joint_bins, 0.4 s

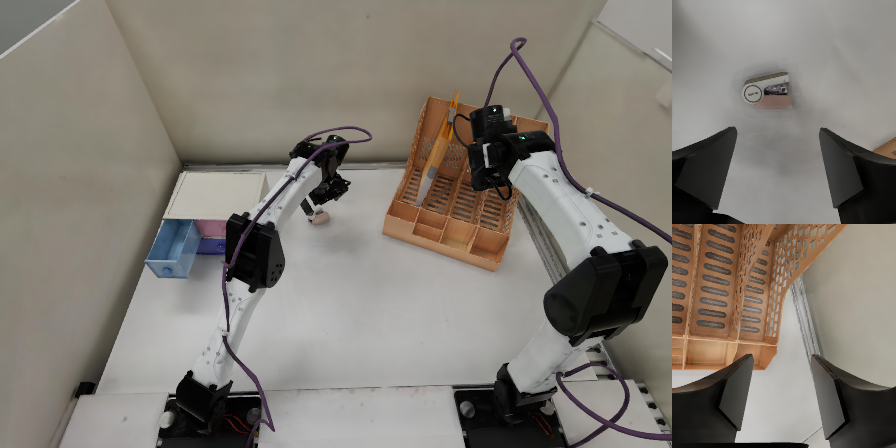R joints 9 98 101 -54 38 0, 416 -344 263, 58 -53 -61, -26 -84 48, 54. L joints -28 146 148 -69 -21 -58, 509 75 96, 48 15 -86, 52 -84 14, 81. Camera -124 53 795, 62 -2 -78, -3 -100 0

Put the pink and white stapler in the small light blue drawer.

128 128 128 128 128 128 150 128 129 129 127 128 128 226
